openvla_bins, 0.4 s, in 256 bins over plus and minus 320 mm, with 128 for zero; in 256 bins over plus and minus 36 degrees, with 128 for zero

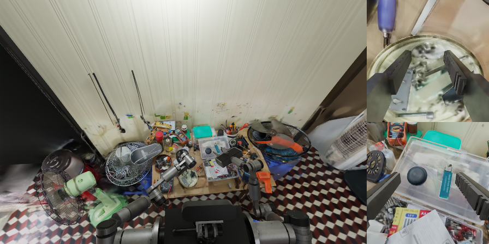R 251 206 1185, -32 -15 93, 88 -42 23, 62. L 6 400 1296, 0 60 80, 75 -53 40, 37. Camera 1294, -2 -65 -76

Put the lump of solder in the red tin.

128 128 128 128 128 128 173 127 121 118 128 128 128 0
